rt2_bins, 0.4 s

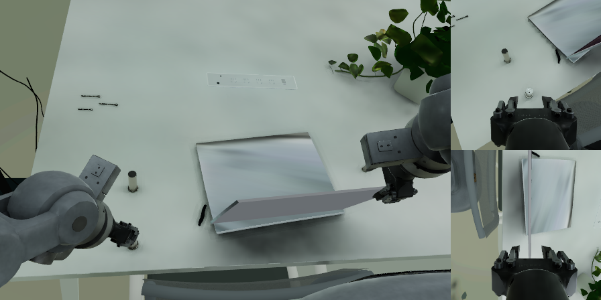R 327 -187 305, 31 -18 -93, 95 7 31, 45. L 335 252 133, 35 -21 -91, -50 -87 0, 51. Camera -3 197 847, 58 -18 -79, -10 -98 15

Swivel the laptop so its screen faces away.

0 128 105 133 127 129 128 140 128 128 128 128 128 128 127
